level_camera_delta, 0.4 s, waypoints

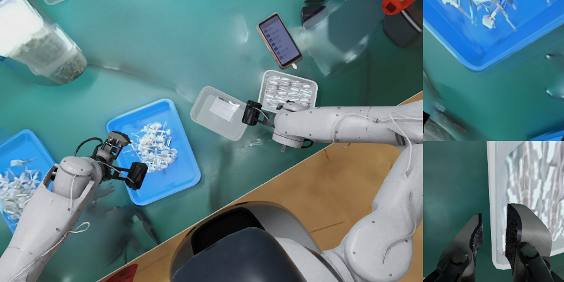R 224 1324 208, 7 96 26, 26 -27 93, 19. L -265 1238 77, 22 93 30, -37 36 -86, 120. Camera 1360, 0 100 10, 100 0 0

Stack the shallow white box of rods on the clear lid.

R499489500500500500481 L500500500500501499501
